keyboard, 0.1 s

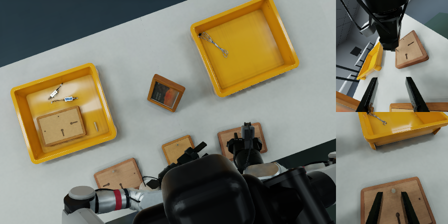R 269 1230 -30, 0 80 60, 100 -1 2, 31. L 131 1211 -84, 76 29 59, 25 69 -67, 54. Camera 1294, -1 100 5, 100 1 0

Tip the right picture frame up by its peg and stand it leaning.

R> f7 w4 x10
